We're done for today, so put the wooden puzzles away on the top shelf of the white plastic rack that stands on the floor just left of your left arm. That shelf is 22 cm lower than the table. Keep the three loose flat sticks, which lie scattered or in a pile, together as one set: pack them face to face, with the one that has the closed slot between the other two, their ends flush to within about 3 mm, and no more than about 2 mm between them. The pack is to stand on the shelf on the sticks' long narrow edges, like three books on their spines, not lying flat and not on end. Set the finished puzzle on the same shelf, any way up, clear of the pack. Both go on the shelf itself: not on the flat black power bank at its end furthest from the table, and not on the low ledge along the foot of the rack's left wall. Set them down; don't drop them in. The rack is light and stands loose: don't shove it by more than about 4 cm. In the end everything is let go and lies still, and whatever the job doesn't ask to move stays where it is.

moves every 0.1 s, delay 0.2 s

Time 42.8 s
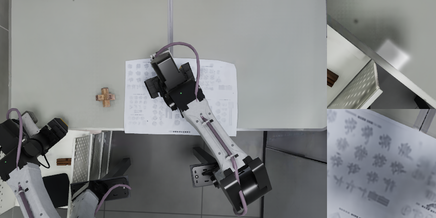C587 R503721290485593534591500541093 L406727244495596527578487561080

R528482516502503502500 L567494526511533511500
R519486510501501501500 L558497521509528512505
R514488508501501501500 L549499517508524512500
R507491505 L535503511506517510500
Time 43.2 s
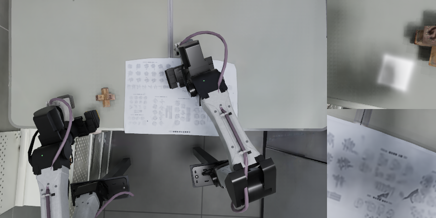C587 R520720296491594532595499530093 L433723259502590544598490516090

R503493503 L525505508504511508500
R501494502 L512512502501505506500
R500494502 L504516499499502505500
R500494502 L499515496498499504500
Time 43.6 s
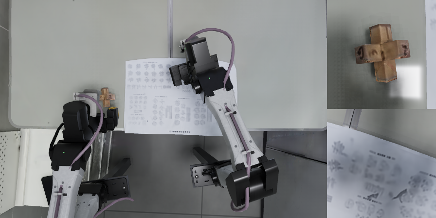C587 R523719297491594532596499529093 L447721265506586551600496494092

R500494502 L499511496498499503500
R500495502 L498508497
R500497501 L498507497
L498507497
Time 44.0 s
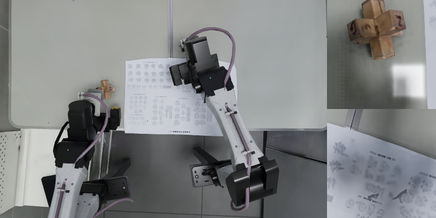C587 R523718298491594532596499529093 L448724265505586550600498493092

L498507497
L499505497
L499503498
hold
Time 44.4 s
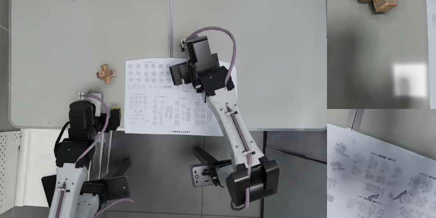C587 R523717298490594532596500530093 L447725264504587550600499493092

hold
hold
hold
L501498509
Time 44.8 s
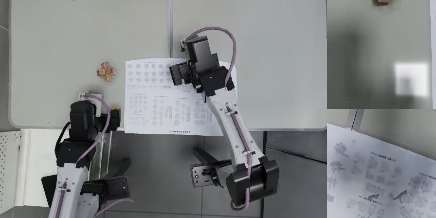C587 R523717298490594532596500530093 L447725264503587550600500494092

L502497517
L504493534
L505482551503501500500
L506478558505501500500
L505480554505501500500
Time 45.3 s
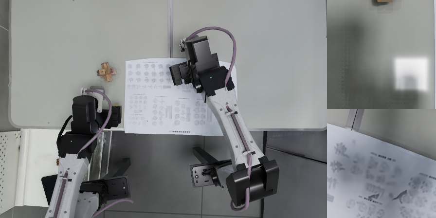C587 R523717298490594532596500530093 L447728269503589546600500494092

L504486543504501500500
L503489536504501500500
L502494525503501500500
L502497518503501500500
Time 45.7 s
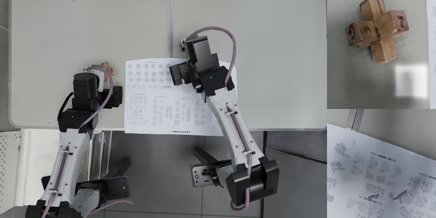C587 R523717298490594532596500530093 L449726283503588547600500494092

L501496512503501500500
L501493510503501500500
L501493508
L501493508
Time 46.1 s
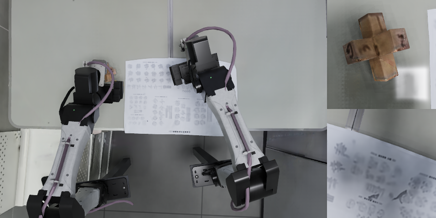C587 R523717298490594532596500530093 L449727287503588548600500494092

L501493508
L501493508
L501492508
L501493506
L501496503
hold
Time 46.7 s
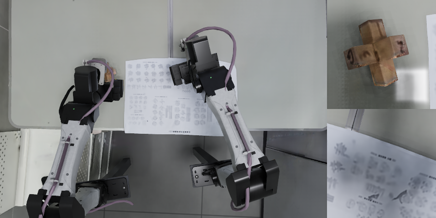C587 R523717298490594532596500530093 L449726288503587549600500494092

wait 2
L499510507
L498521514
L498532518
L497537517
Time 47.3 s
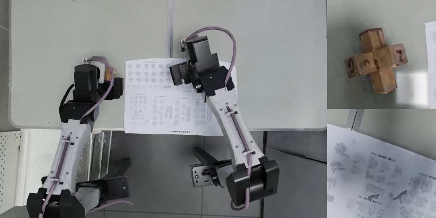C587 R523717298490594532596500530093 L449727291503586551600500493092

L497532514
L498525511
L498517508
L497512508
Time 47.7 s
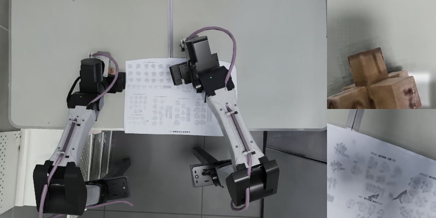C587 R523717298490594532596500530093 L450738296503587550600501492092

L497507504
L497504501
L497501500
L497501500
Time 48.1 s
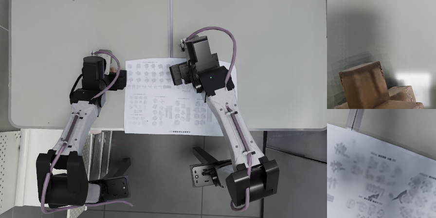C587 R523717298490594532596500530093 L450742299503587550600501492092

L497501500
L497501500
L498501500
L498501499
L498501499
L498501499
L498501499
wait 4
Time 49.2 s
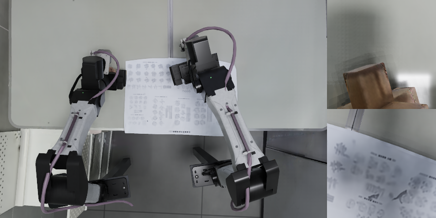C587 R523717298490594532596500530093 L449742299503587550600501493092

hold
L501501499500500499460
L500501499500500500460
L500502499500500500460
L500502498499500500465
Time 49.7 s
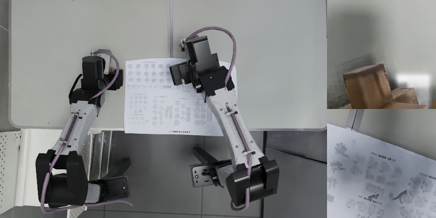C587 R523717298490594532596500530093 L449742299503586550600501493066

L500502498499500500465
L500502498499500500465
L500492501
L501482505
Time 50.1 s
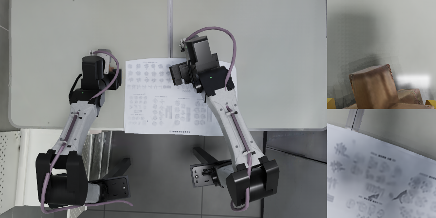C587 R523717298490594532596500530093 L449742299503586550600501493061

L488465501500494500490
L476449500503487500490
L456447487506481500490
L443447477510476501490
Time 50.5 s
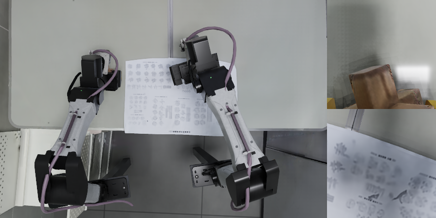C587 R523717298490594532596500530093 L448741296502590543600500494061

L434461463509473502490
L433481448503473502490
L434492444500474502490
L434492444501474502490
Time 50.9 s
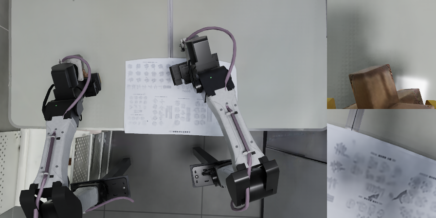C587 R523717298490594532596500530093 L430728288492587549598499518061

L435490445502474503490
L436489445501475503490
L438491444500476503490
L440492443500477502490
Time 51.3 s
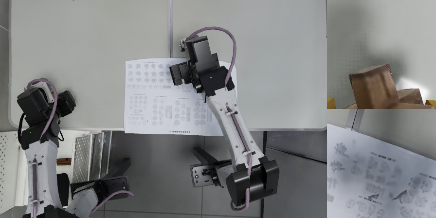C587 R523717298490594532596500530093 L407727270479587544589499546061

L443493442500479502490
L445492442500480502490
L449499443501481502490
L451505445501481502490
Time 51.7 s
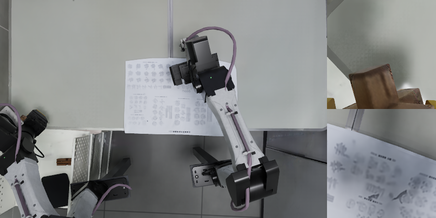C587 R523717298490594532596500530093 L384726250466587534570500571061

L461529457501481502490
L472555467499482499490
L491577478498488496490
L499584483497492496490
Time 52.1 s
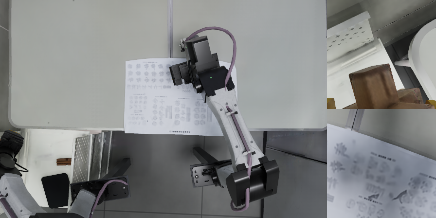C587 R523717298490594532596500530093 L365730233454584527551500586061

L504583489497496496490
L506583491497497496490
L507582491497497497490
L508580492497497497490
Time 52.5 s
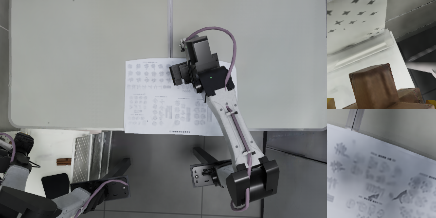C587 R523717298490594532596500530093 L362757230453585525546499589061

L508568492497497496490
L506555492498497497490
L497535497
L491524500500497502490
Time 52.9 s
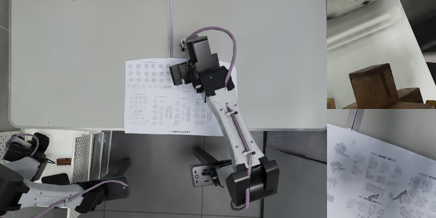C587 R523717298490594532596500530093 L366784228457587523546499589061

L490515501500497502490
L492511501500497502490
L492507500500498502490
L493506500500498502490
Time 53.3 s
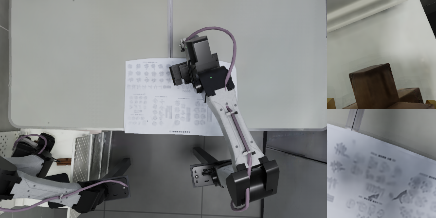C587 R523717298490594532596500530093 L366794228457588523546499589061

L493503500500498502490
L493500500500498502490
L494500500
L494500500
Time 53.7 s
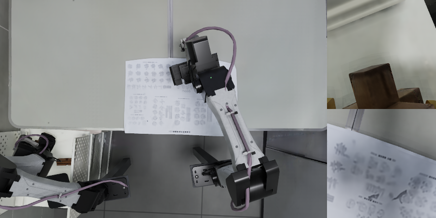C587 R523717298490594532596500530093 L366796228457587523546499589061

L494500499
L494500500
L496500499
L497500499
L499500498
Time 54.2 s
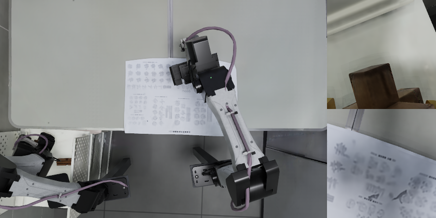C587 R523717298490594532596500530093 L365796229456587523545499589061

L499500498
hold
hold
L500500499499500500534
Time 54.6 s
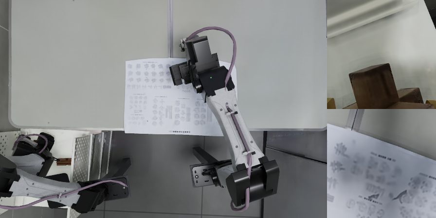C587 R523717298490594532596500530093 L364796228455587523544499590061

L500500500499500500534
L500500500500500500525
hold
hold
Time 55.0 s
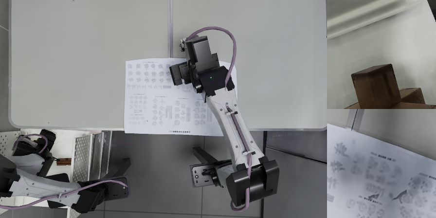C587 R523717298490594532596500530093 L364796228455587522544500590093

hold
L498490502
L495481504
L492457504
L484433507502500504500
L495419497501500501500
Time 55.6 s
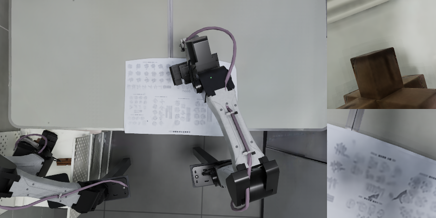C587 R523717298490594532596500530093 L366797227459589520544500590093

L512420485499501496500
L528428474497501493500
L534434471497502493500
L532446476498503495500
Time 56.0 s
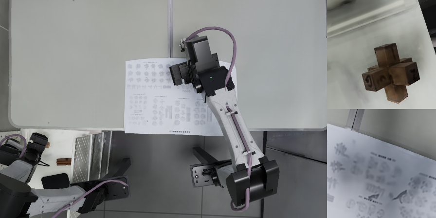C587 R523717298490594532596500530093 L368773223466593515541501591093

L528456481499504496500
L522469487500505497500
L518477490501504497500
L509485497502504500500
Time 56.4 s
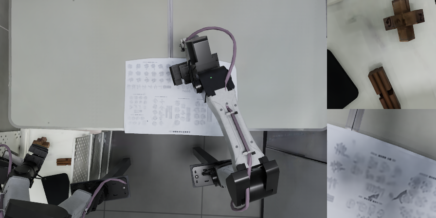C587 R523717298490594532596500530093 L378755213475596509540502592093

L504490502502504501500
L501493504503504502500
L502494504503503501500
L501494504503503502500
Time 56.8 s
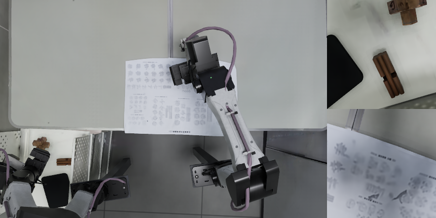C587 R523717298490594532596500530093 L382752211477597508541502591093

L501494504503503502500
L501496503502502501500
L503500502
L503501500
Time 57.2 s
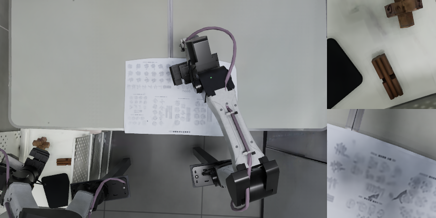C587 R523717298490594532596500530093 L381750211476596510543501590093

L503501500
L503501499
L502501499
L502502499
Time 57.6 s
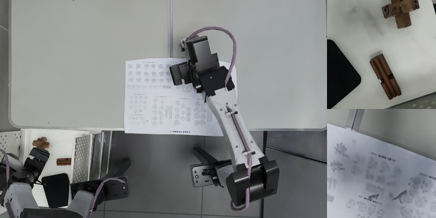C587 R523717298490594532596500530093 L381750212476596511543501590093

hold
hold
hold
hold
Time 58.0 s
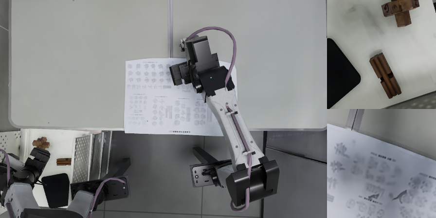C587 R523717298490594532596500530093 L382750212476596511543500590093

hold
hold
hold
hold
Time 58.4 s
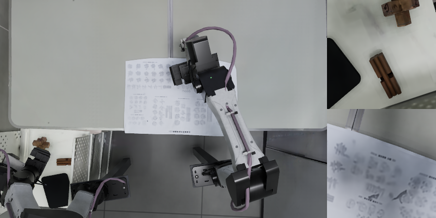C587 R523717298490594532596500530093 L382750212476597511543500590093

hold
hold
hold
hold
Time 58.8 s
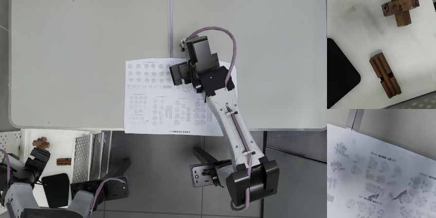C587 R523717298490594532596500530093 L382750212476597511543500590093

hold
hold
hold
hold
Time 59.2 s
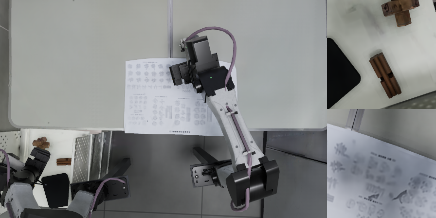C587 R523717298490594532596500530093 L382750212476597511543500590093

done
